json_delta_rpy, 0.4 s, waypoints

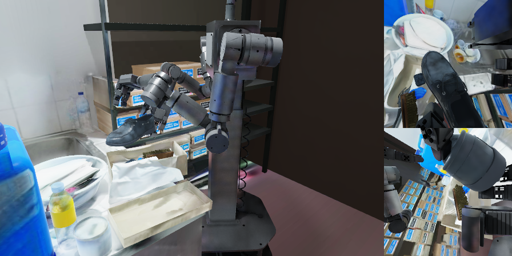R 359 13 184, 17 98 -1, 15 -2 99, 68, tips -58 -52 145, -81 -136 145, -50 -142 139, -6 -90 64. L 432 101 286, 9 15 -99, 87 -49 0, 111, tips -60 54 144, -85 177 130, -66 206 125, -11 105 32. Base. Camera 219 1185 581, -5 -94 -34, -100 5 0

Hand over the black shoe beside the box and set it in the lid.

{"right": {"position": {"x": 0.4, "y": -0.3, "z": 0.7}, "grip": 0.38, "thumb": {"thumb_x": -0.3, "thumb_y": 0.2, "thumb_z": 0.2}, "index": {"index_x": -0.2, "index_y": -0.3, "index_z": 0.1}, "middle": {"middle_x": -0.2, "middle_y": -0.4, "middle_z": 0.2}}, "left": {"position": {"x": 0.2, "y": 0.4, "z": -74.3}, "rotation": {"roll": 0.4, "pitch": -0.1, "yaw": 0.5}, "grip": 0.89, "thumb": {"thumb_x": 0.0, "thumb_y": 0.1, "thumb_z": 0.0}, "index": {"index_x": 0.2, "index_y": -0.3, "index_z": 0.0}, "middle": {"middle_x": 0.2, "middle_y": -0.4, "middle_z": 0.1}, "ring": {"ring_x": 0.0, "ring_y": 0.0, "ring_z": 0.1}}}
